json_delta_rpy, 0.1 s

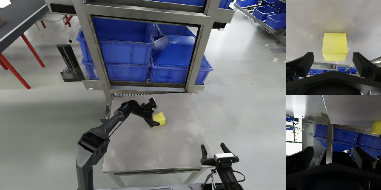R 187 -300 109, 98 0 -20, -1 100 -8, 84. L 395 -29 74, 16 -62 -77, 96 27 -1, 84. Camera -83 36 814, 67 0 -74, -3 -100 -3

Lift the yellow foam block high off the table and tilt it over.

{"left": {"position": {"x": 1.6, "y": -4.8, "z": -6.0}}}
